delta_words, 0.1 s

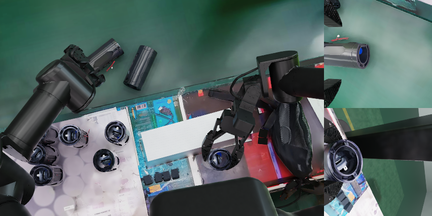R 159 1078 37, -34 51 -79, -93 -5 36, 62. L -230 1126 345, 9 94 33, -65 -20 73, 93. Camera 1206, 0 98 18, 100 0 0

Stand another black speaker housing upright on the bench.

R down 4 near 4 tipnear 1 cw 1 close 32 L left 3 down 4 tipnear 1 tipleft 1 open 1
